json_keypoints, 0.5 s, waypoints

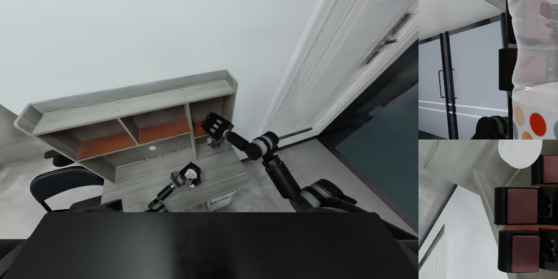R 610 -41 647, 7 56 -83, 99 -17 -3, 11, tips -22 93 158, -23 130 158, -39 116 104, -36 135 80. L 404 59 488, 3 -58 81, -33 76 56, 0, tips -19 -100 153, -24 -94 117, -32 -109 91, -30 -130 68. Base. Camera 113 0 1265, 61 1 -79, 0 -100 -1
{"right": {"points": [601.7, -108.4, 745.7, 594.8, -38.5, 647.2, 625.7, -43.7, 646.3], "thumb": [-22.5, 93.1, 158.3], "index": [-23.4, 130.2, 158.0], "middle": [-38.6, 116.3, 104.3], "ring": [-36.2, 135.3, 80.0]}, "left": {"points": [399.5, 129.0, 390.2, 400.2, 66.7, 493.2, 406.9, 51.5, 482.1], "thumb": [-19.2, -100.5, 153.4], "index": [-24.0, -94.5, 117.1], "middle": [-31.7, -109.4, 90.8], "ring": [-30.2, -129.5, 67.6]}, "base": [0.0, 0.0, 0.000]}

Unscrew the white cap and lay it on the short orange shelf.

{"right": {"points": [609.3, -130.8, 756.5, 612.8, -57.6, 660.3, 641.9, -65.0, 660.4], "thumb": [-22.5, 93.1, 158.2], "index": [-23.2, 130.6, 158.4], "middle": [-38.4, 116.3, 104.3]}, "left": {"points": [399.3, 129.0, 390.2, 400.1, 66.6, 493.2, 406.8, 51.5, 482.0], "thumb": [-19.4, -100.4, 153.5], "index": [-24.7, -94.3, 117.0], "middle": [-31.9, -109.7, 91.1], "ring": [-30.3, -129.9, 67.9]}, "base": [-0.1, -0.1, 0.000]}
